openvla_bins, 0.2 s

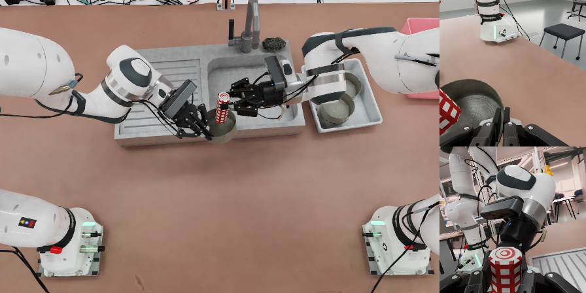R 10 -133 873, -98 17 -4, -16 -82 55, 38. L -34 -32 921, 71 63 30, -56 77 -30, 8. Camera 1037, -1 -36 -93

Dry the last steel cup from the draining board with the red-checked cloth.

131 117 112 129 128 127 0 128 128 128 128 128 128 0
